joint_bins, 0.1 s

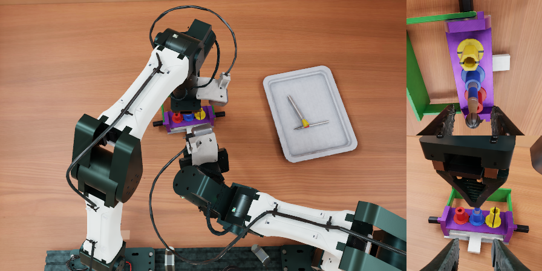R joints 66 89 41 13 45 28, 267 44 147, 89 22 -40, 23 -97 -1, 24. L joints -27 122 106 -75 0 63, 365 66 111, -1 1 -100, -100 0 1, 27. Camera 17 19 892, 33 1 -95, -2 -100 -2

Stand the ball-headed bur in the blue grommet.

128 128 128 128 128 128 68 128 128 128 128 128 128 79
